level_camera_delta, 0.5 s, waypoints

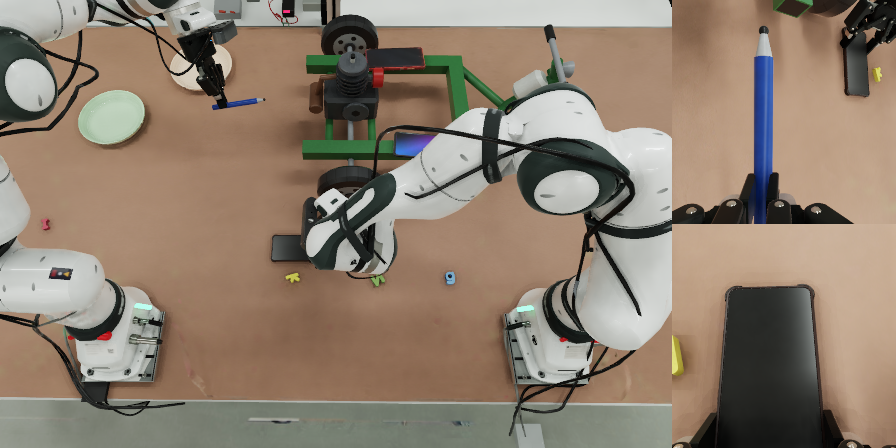R -62 1019 353, -46 89 1, 2 0 100, 75. L -297 837 691, 26 81 -52, -5 -53 -85, 12. Camera 1026, 0 92 38, 100 0 0

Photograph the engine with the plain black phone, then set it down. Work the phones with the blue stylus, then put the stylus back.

R500497502500500500485 L500500500500500500488
